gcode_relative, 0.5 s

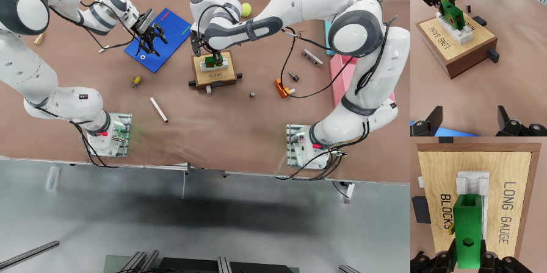R 353 -28 130, -4 -26 -96, 97 23 -11, 29. L 394 258 126, -27 -62 -73, -92 39 0, 73. Camera -246 9 1035, 22 1 -98, 6 -100 0

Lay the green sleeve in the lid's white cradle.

T1 G91 G1 X4.7 Y1.3 Z-0.7 A0.0 B0.0 C0.0 S0.0
T2 G91 G1 X0.0 Y0.0 Z0.0 A0.0 B0.0 C0.0 S73.9
